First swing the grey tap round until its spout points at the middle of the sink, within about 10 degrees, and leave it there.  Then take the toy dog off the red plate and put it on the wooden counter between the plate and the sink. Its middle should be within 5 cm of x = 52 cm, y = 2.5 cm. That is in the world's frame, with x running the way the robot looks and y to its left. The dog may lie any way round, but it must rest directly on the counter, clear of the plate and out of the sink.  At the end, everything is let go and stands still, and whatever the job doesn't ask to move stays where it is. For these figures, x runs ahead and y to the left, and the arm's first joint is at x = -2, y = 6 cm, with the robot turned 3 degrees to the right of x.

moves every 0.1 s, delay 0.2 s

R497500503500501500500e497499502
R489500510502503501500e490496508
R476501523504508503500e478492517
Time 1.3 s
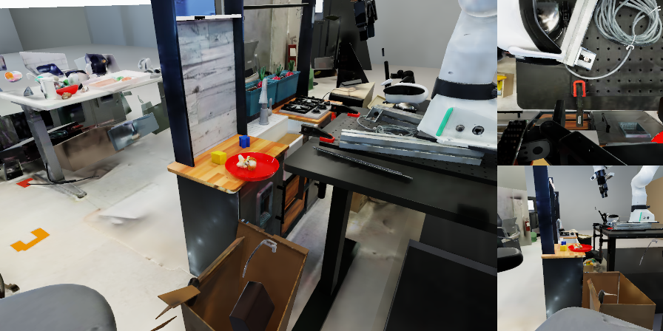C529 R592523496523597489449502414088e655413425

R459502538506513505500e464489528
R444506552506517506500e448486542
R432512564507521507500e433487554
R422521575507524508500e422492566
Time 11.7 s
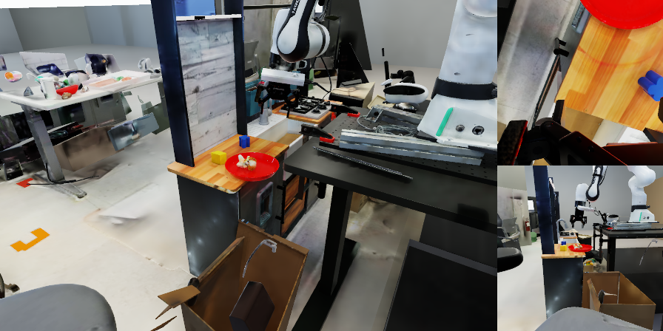C529 R523588505490599506401489511088e582433465

R478518474498506496500
R475520470498507495500
R479517478499506496500
R477519477499505496500
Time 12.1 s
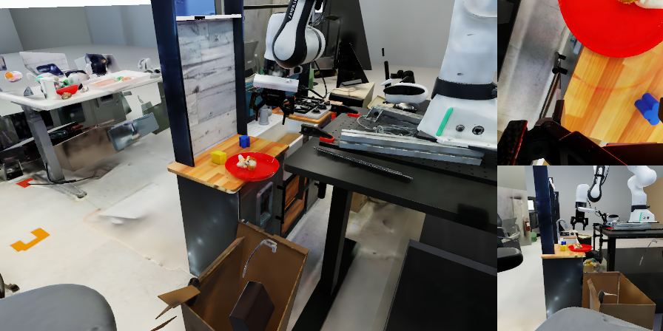C529 R517592494492600504402492516088e578435459

R476521476499506496500
R473523472498507495500
R478520480499505496500
R477521481499505496500
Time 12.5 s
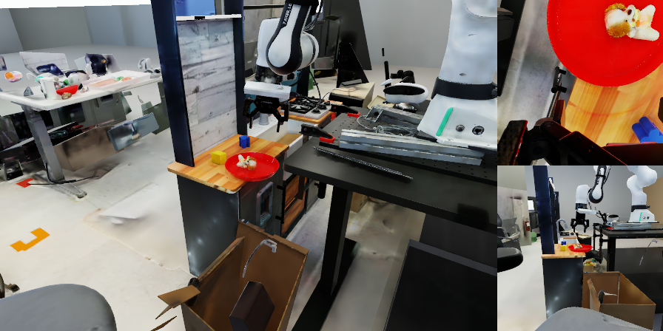C529 R512595485494600503402494519088e574438455

R478521483499505496500
R478521484499505496500
R479520485499505496500
R481518487500505496500
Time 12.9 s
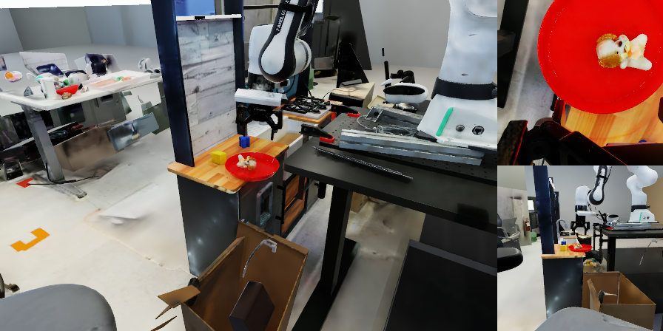C529 R508599479495600501403495522088e570441452

R483517490500504496500
R485515493500504496500
R487514495500503497500
R488513496500503497500
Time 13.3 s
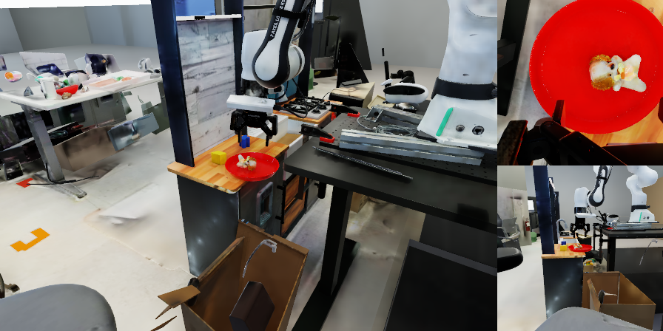C529 R504602474497600500403497524088e567445450

R489513496500503497500
R489512495500503497500
R489512495500503497500
R491510497500503497500
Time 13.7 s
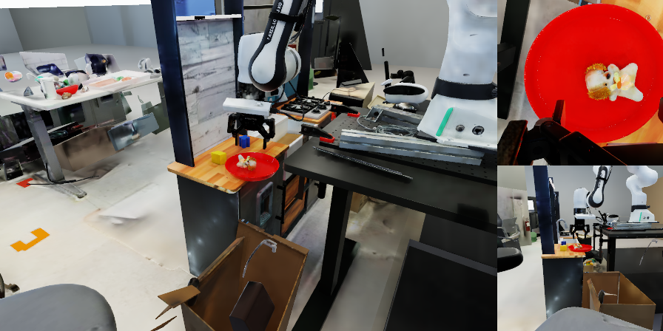C529 R502603472498600500403498525088e566447449

R493509499500503497500
R494508500501502497500
R495507500501502497500
R495507500501502497500
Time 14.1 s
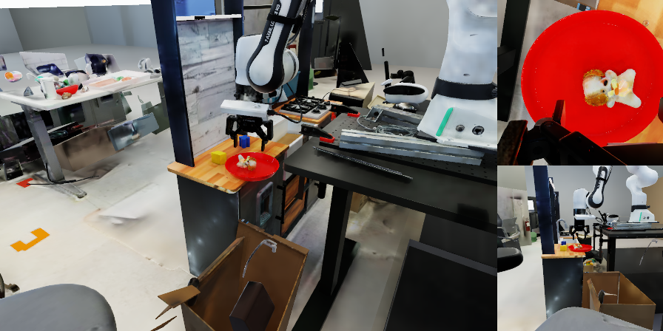C529 R501604471498600500404498526088e565448448

R495507501501502497500
R495507501501502497500
R496507502501502497500
R496507502501502497500
R496507502501502498500
R496507501501502498500
R496507501501502498500
R496507501501502498500
R492516503501502498500
R489524506
R489524506
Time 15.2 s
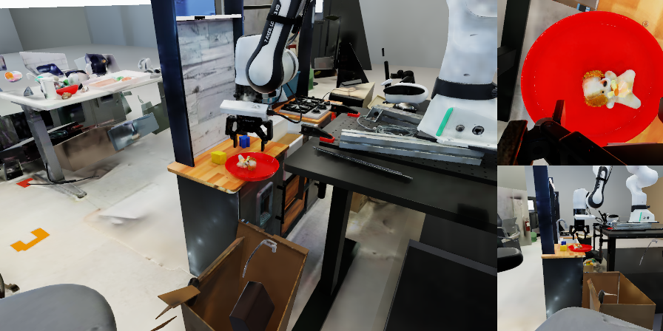C529 R501605471498600500404498527088e565448448

R491527505
R493526504
R494524503
R494520503
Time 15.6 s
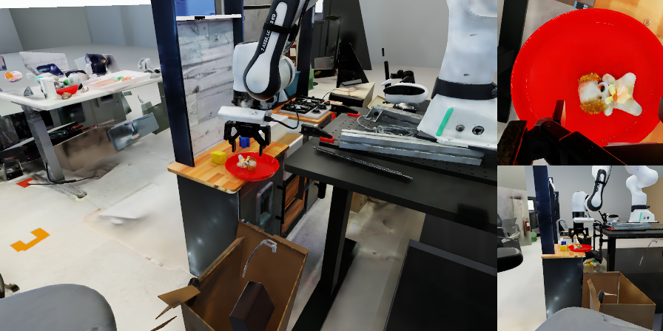C529 R500611472499600500404499527088e562453448

R494518502
R495516502
R495515501
R496515500
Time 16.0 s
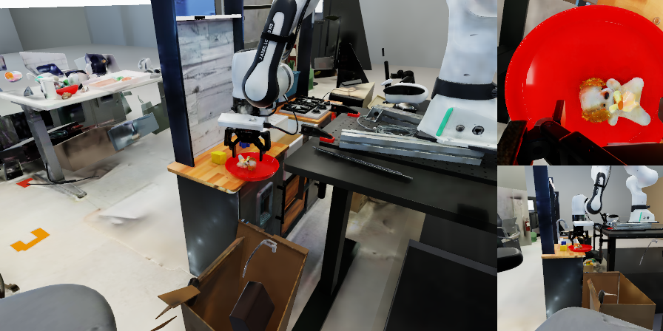C529 R500614472500600500404500527088e561456448

R496515500
R495513499
R494511500
R493508500
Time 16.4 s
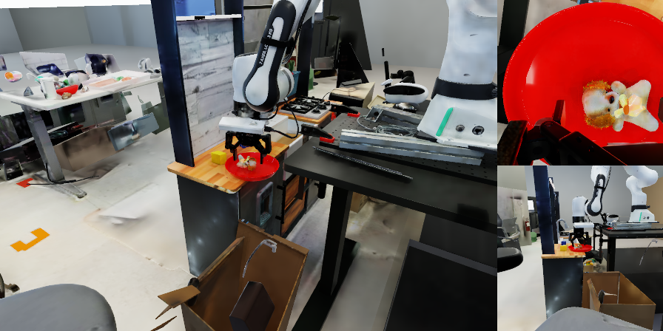C529 R501617472501600500404501527088e560458448

R493506500
R493506500
R494506500
R494506500
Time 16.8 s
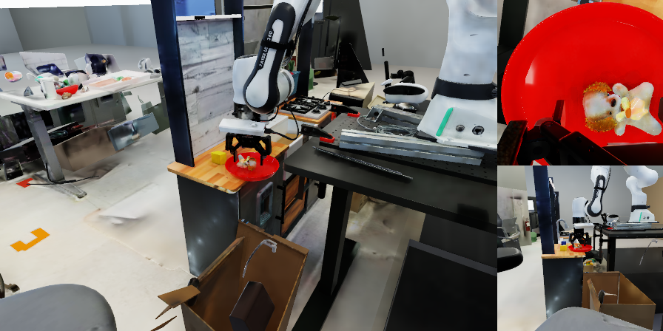C529 R500618472501600501404500527088e559459448

R494506500
R494506500
R494506500
R495505500
R497504501
R498502501
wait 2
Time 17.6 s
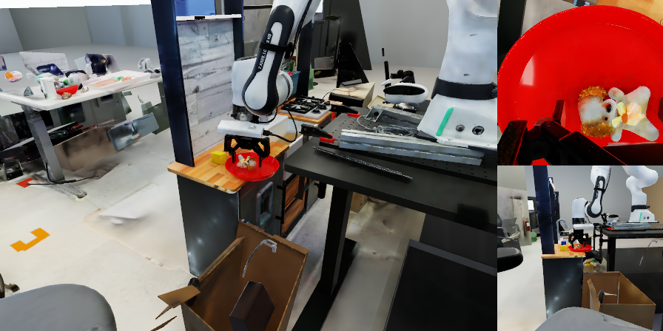C529 R499619472500600501404500528088e559461448

hold
hold
hold
hold
hold
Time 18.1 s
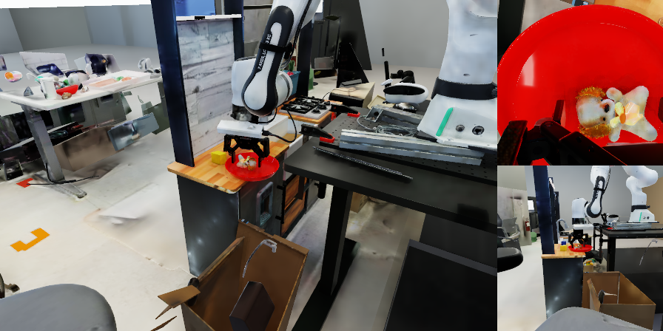C529 R499619472500600500404500528088e559461449

hold
R501500500500499499460
R501500500500499499460
R501500500500499499460
R501500500500499499460
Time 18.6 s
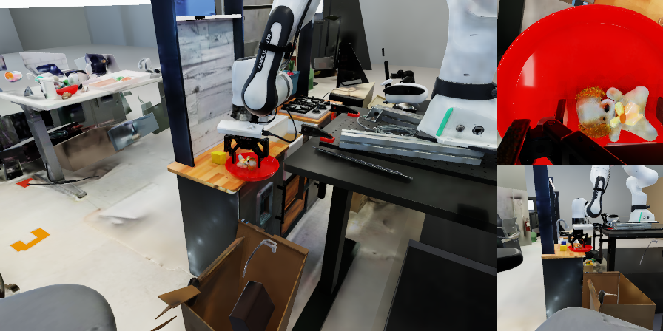C529 R499619472500600500404500528080e559461449

R501500500500499499460
R501500500500499499460
R501500500500499499460
R501500500500499499460
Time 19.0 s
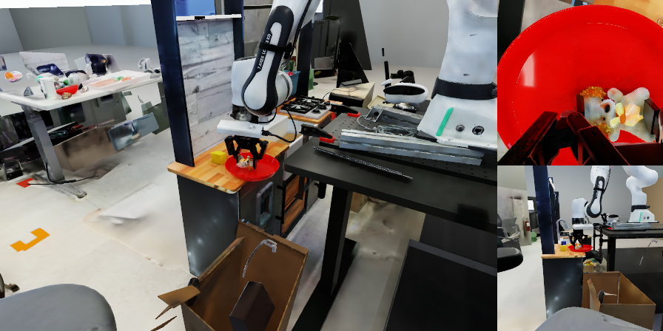C529 R499619472500600500404500528054e559461449

hold
hold
hold
hold
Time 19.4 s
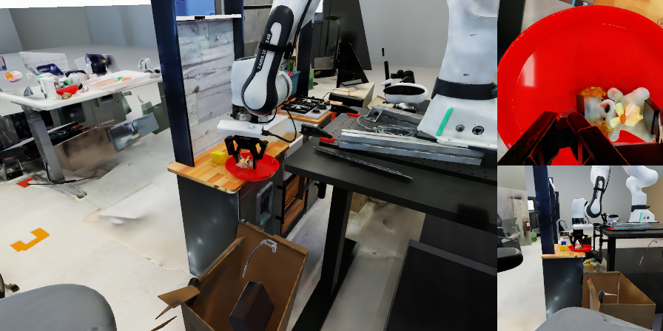C529 R499619472500600500404500528054e559461449

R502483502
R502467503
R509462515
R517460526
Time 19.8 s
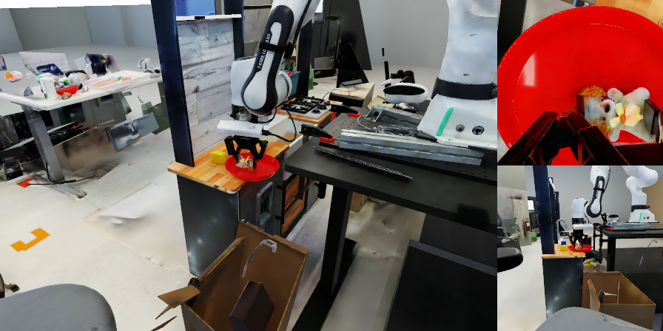C529 R498618472500600500404500527054e559459449

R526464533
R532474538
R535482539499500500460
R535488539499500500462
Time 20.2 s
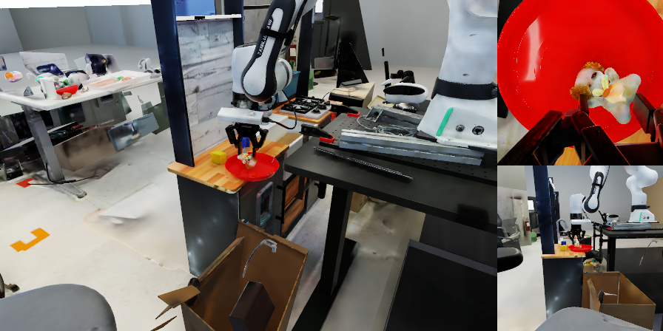C529 R501610481500600501404500528038e562454452

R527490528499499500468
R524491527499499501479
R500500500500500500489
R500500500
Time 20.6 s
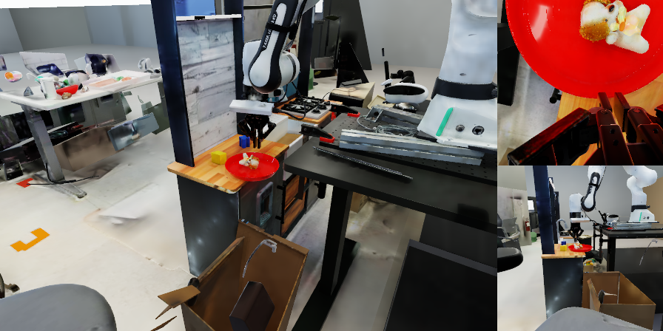C529 R509609493502600501404501529006e565452458

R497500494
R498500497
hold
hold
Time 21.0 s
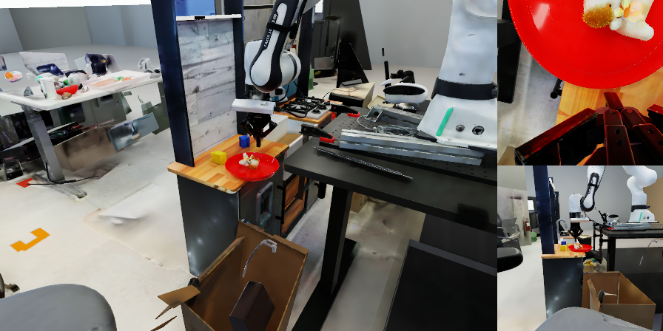C529 R509609494502600500404502529000e565452460

R495493488500505500540
R490486478500509501540
R486486467500512501540
R485486462500513501540
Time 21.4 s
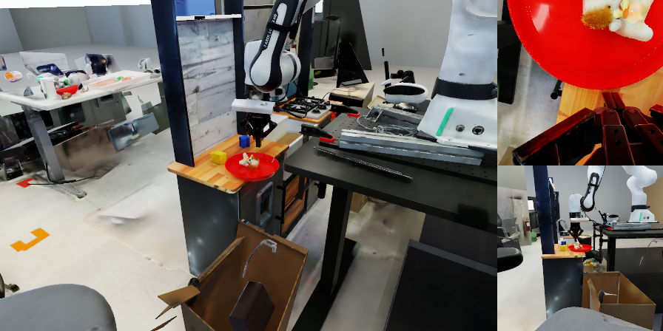C529 R509609493502600500405501531014e565452458

R487488464500512501540
R491490471500511501540
R495492479500510501540
R497492484500509500536
